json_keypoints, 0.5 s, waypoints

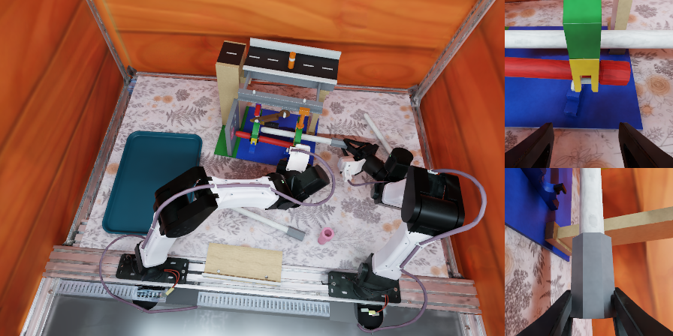R 423 -255 100, 75 63 -19, 28 -4 96, 28. L 335 -86 111, 85 -8 -52, -10 -99 -2, 49. Camera -135 19 940, 47 2 -88, 8 -100 2
{"right": {"points": [332.3, -330.7, 122.4, 416.1, -254.2, 76.5, 429.4, -256.2, 122.6]}, "left": {"points": [232.3, -76.4, 172.8, 331.0, -119.9, 110.1, 338.0, -51.6, 111.3]}}

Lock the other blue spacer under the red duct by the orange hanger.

{"right": {"points": [331.7, -332.3, 128.3, 422.1, -258.7, 98.0, 427.0, -259.4, 117.4]}, "left": {"points": [232.2, -76.4, 172.5, 331.1, -120.1, 109.9, 338.0, -50.9, 111.2]}}
